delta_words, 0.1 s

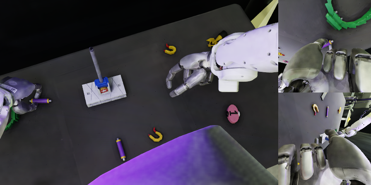R 99 681 286, -61 60 -52, 2 -65 -76, 39, tips -32 -72 202, -28 -117 199, -14 -76 99, 6 -79 90, 22 -88 79. L -341 781 290, 0 100 1, -2 -1 100, 12, tips -40 86 193, -38 105 192, -18 73 100, 1 74 93, 22 80 85. Camera 789, 0 93 38, 100 0 0

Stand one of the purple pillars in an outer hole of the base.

R right 0 tipaway 0 open 2t500499500i500501500 L right 4 up 9 near 1 tipnear 1 ccw 1 tipright 1 close 12r500500500
